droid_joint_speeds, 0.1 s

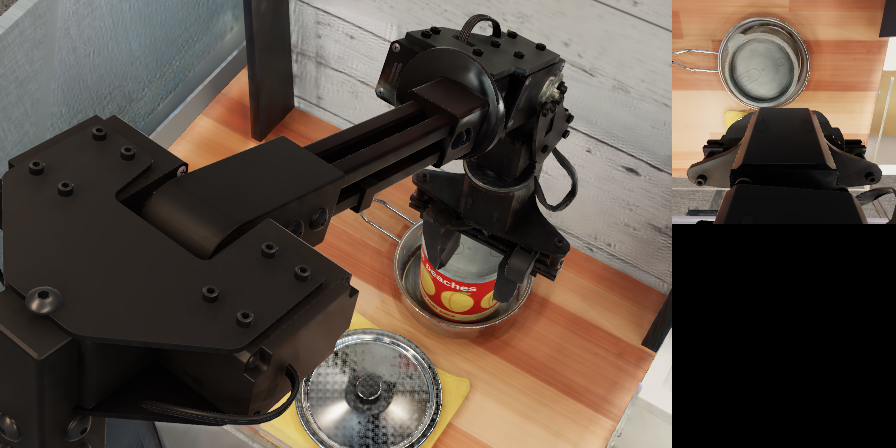R joints -2 17 12 0 62 -5, 322 -8 99, -1 0 -100, 6 -100 0, 34. Camera 2 -137 628, 45 33 -83, 59 -80 0

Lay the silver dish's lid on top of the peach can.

[0.12, -0.23, 0.51, 0.00, -0.27, 0.08, 0.29]
